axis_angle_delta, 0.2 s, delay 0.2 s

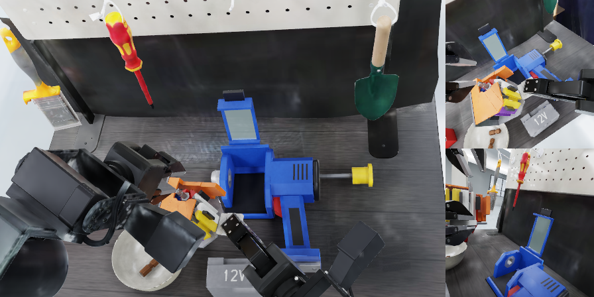R 429 -48 165, 72 67 -17, 1 -27 -96, 7. L 461 32 255, 51 -17 -84, -70 49 -52, 22. Camera 154 -200 856, 49 23 -84, 12 -97 -19

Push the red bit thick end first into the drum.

right position: 0.0 0.0 0.0; rotation: 0.56 -0.68 0.48 0.1; gripper: 0.0
left position: 0.7 -0.2 0.1; rotation: -0.30 0.82 0.49 16.8; gripper: 2.2
